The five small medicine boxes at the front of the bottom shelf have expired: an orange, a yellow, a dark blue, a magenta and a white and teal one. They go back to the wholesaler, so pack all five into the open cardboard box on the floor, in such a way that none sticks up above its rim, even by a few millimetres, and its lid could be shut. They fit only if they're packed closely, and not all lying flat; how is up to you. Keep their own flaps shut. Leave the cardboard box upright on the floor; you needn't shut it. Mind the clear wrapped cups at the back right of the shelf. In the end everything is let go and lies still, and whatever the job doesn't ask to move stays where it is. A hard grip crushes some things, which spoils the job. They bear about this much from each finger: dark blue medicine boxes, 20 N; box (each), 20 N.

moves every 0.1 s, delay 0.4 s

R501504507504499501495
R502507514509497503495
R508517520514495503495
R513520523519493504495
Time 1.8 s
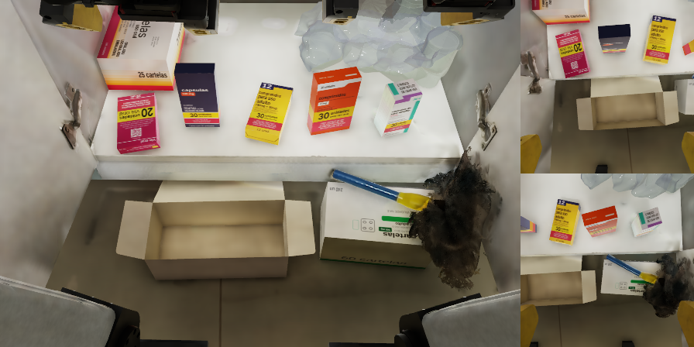C555 R534562339500589546600500498094 L473564340499590545600503496094

R511513522519492503495
R510511525521490503495
R509512528522489502495
R510518525521489501495
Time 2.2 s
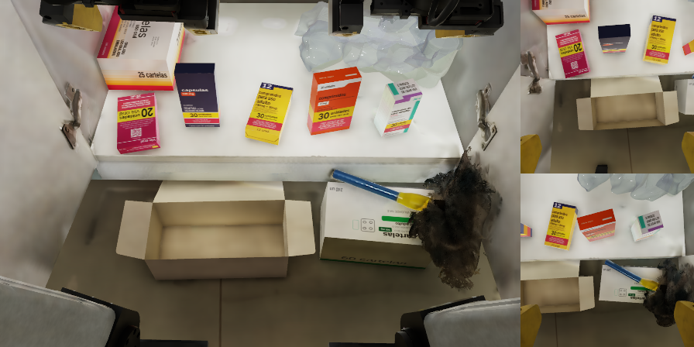C555 R537569342499587549600501499089 L473564340499590545600503496094

R513518525522489501495
R512516527524488500495
R513514527524488500495
R512512527524487499495
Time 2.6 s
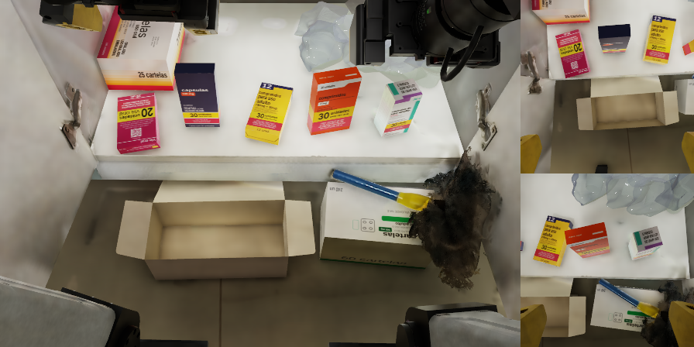C555 R544581347495579561600504504081 L473564340499590545600503496094

R512511528525487499495
R512512527524488498495
R511516523520489499495
R509515519516490499500
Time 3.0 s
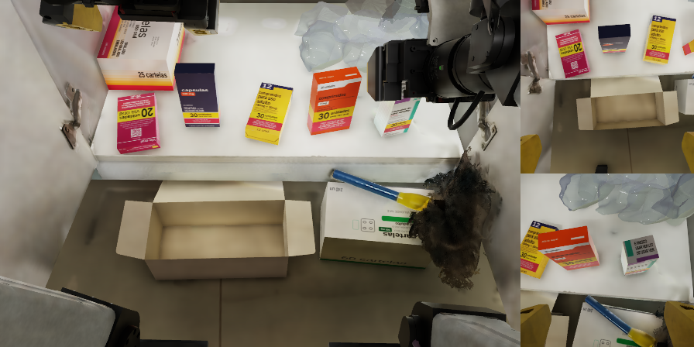C555 R550594352490570570599504510075 L473564340499590545600503496094

R507510515513492499500
R505506512512493498500
R503504510510494498500
R502504508508495499500
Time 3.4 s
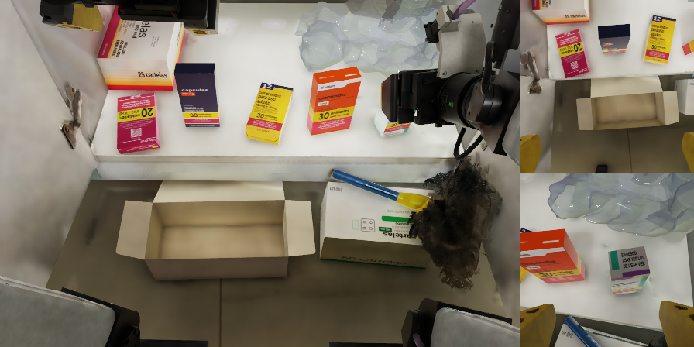C555 R555603356485561578599503516069 L473564340499590545600503496094

R501504506506495499500
R501503505506496500500
R501504504505496500500
R501505503504496500500
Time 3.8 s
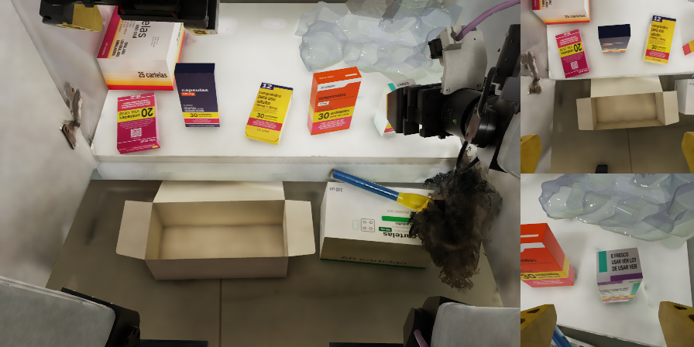C555 R558608358483556581598501520069 L473564340499590545600503496094

R501505503504496500500
R500504503504497500500
R498503502503497500500
R497500501503497500500
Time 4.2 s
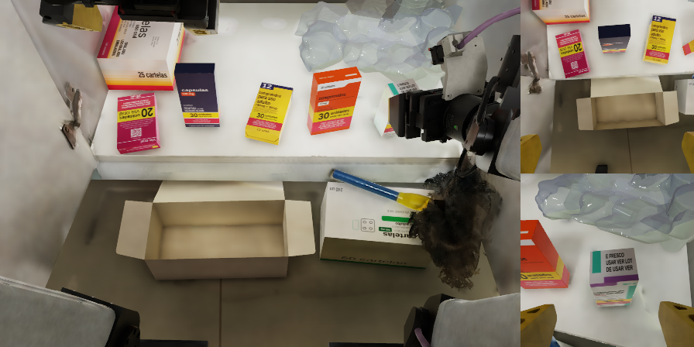C555 R559610359482554582598501521069 L473564340499590545600503496094

R498498501503497500500
R497499500502498500500
R498500500
R497501500
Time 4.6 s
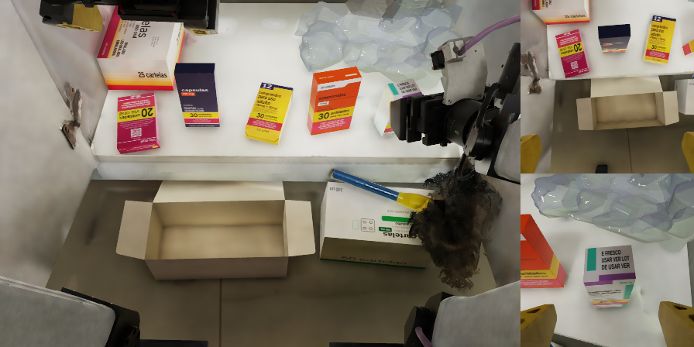C555 R560612360481552583597500522069 L473564340499590545600503496094

R498501500
R498500500
hold
hold
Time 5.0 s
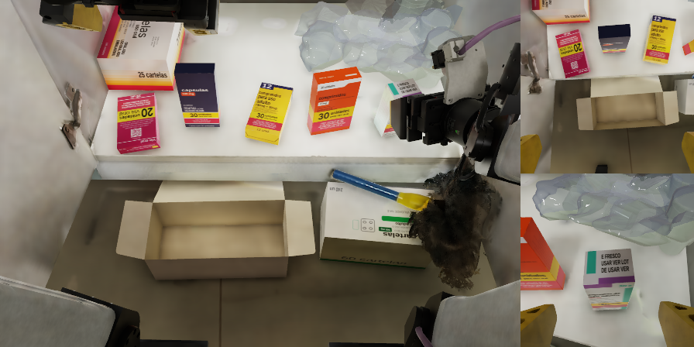C555 R560612360480551584597500523069 L473564340499590545600503496094

hold
hold
R500502505501500500500
R501504510502500499500
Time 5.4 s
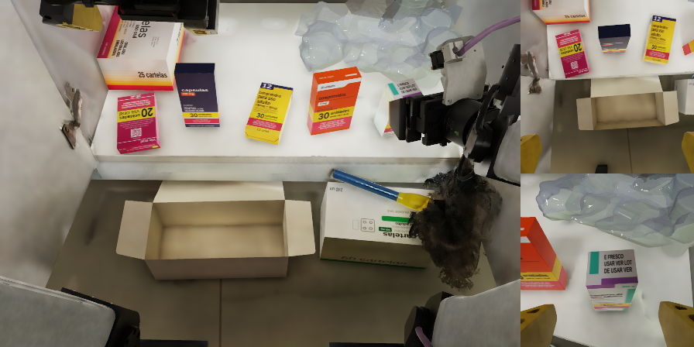C555 R560612360479551584597500524069 L473564340499590545600503496094

R500511516501499500500
R499513520
R497510521
R497502522503500499500
R500495523505501498500
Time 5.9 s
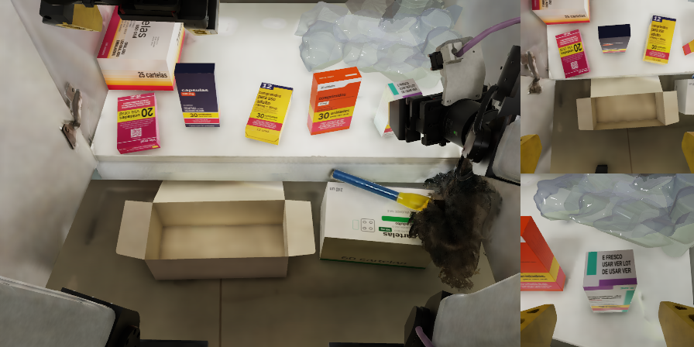C555 R560614361479551584597500524069 L473564340499590545600503496094

R502493522505502498500
R503495520504502499500
R503497517502503499500
R503496515502503499500
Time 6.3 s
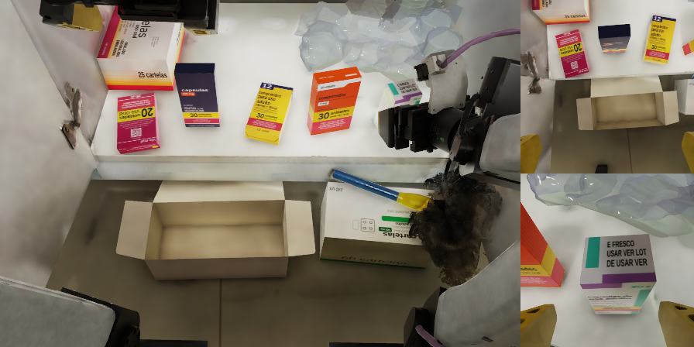C555 R558621364476553581596502527069 L473564340499590545600503496094

R502495515502503499500
R502496515502502499500
R502496515502502499500
R502496512502503499500
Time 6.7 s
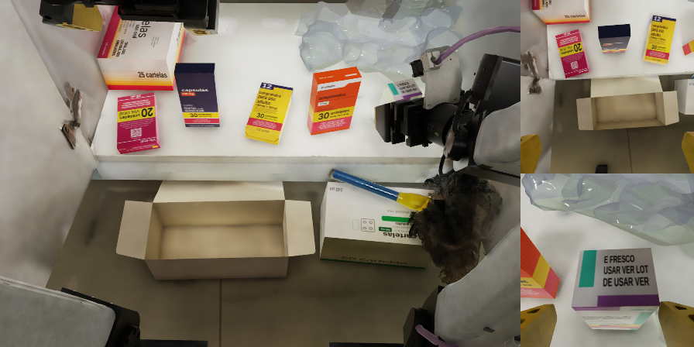C555 R557622368476552582596501527069 L473564340499590545600503496094

R503494510502503499500
R503494509502503499500
R504494508
R503495508
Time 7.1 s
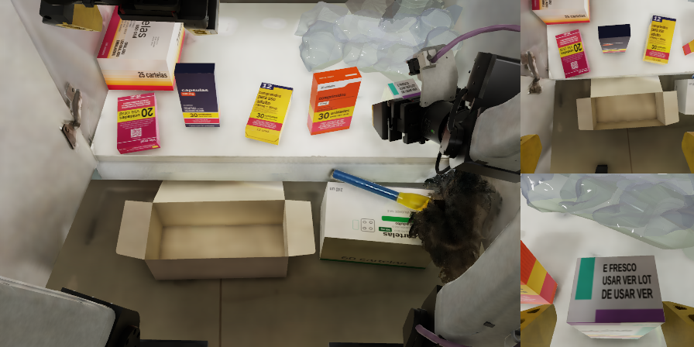C555 R557623370476552582596501528069 L473564340499590545600503496094

R503495507
R502497504
R501499502
hold
